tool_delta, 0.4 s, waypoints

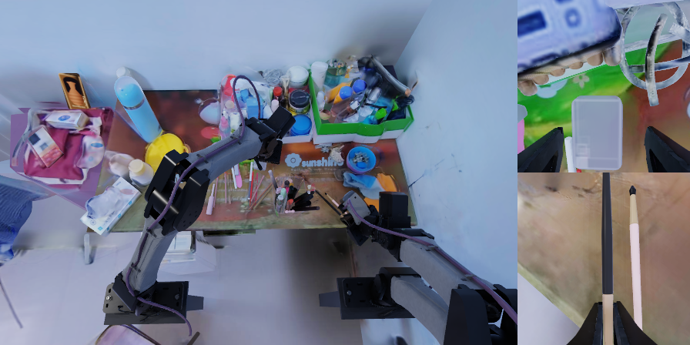R 258 837 230, -38 82 43, 76 1 66, 7. L 14 806 435, 1 94 34, 99 5 -15, 53. Camera 854, 0 91 42, 100 0 0

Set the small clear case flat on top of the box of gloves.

R500500500500500500493 L499494506504501500501
